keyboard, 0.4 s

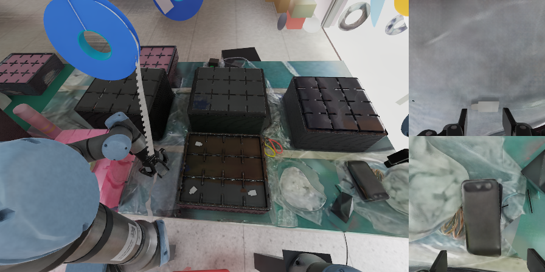R 645 582 234, 0 100 0, -100 0 -7, 87. L -226 738 280, 38 87 -32, 64 0 77, 43. Camera 764, -4 84 54, 100 5 0

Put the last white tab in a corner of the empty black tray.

L> f1
